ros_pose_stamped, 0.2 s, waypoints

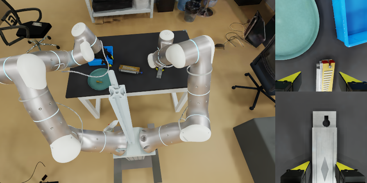R 591 -284 13, 0 0 -100, -34 -94 0, 38. L 604 137 146, 10 -33 -94, 94 -27 19, 57. Camera -173 -29 1036, 48 -3 -88, -9 -100 -2
right_pose: {position: {x: 0.5912, y: -0.2840, z: 0.0131}, orientation: {x: -0.985, y: 0.171, z: 0.002, w: 0.002}}
right_gripper: {position: 0.0377}
left_pose: {position: {x: 0.6039, y: 0.1369, z: 0.1458}, orientation: {x: 0.795, y: 0.580, z: -0.060, w: 0.166}}
left_gripper: {position: 0.0574}

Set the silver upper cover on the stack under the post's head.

right_pose: {position: {x: 0.5902, y: -0.2847, z: 0.0248}, orientation: {x: -0.985, y: 0.173, z: -0.001, w: 0.002}}
right_gripper: {position: 0.0000}
left_pose: {position: {x: 0.5972, y: 0.1878, z: 0.1563}, orientation: {x: 0.785, y: 0.584, z: -0.076, w: 0.195}}
left_gripper: {position: 0.0578}
